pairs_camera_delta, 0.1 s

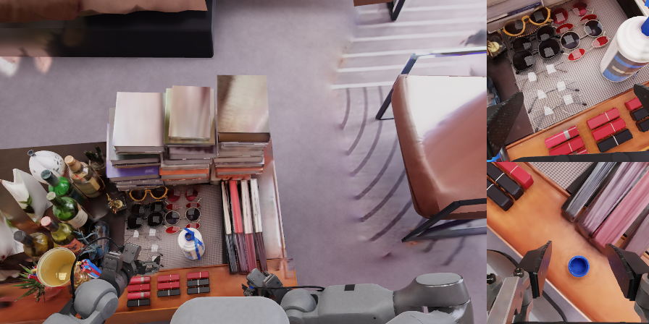R 20 385 1360, -38 1 92, 71 -64 30, 55. L -305 279 1283, 15 -15 98, 96 24 -11, 100. Camera 1480, 1 -42 -91

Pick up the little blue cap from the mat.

R: position x=+12 y=+14 z=+6 rotation rx=-0.7 ry=+0.4 rz=+0.0 grip=-1 | L: position x=+0 y=+0 z=+0 rotation rx=+0.1 ry=+0.0 rz=+0.0
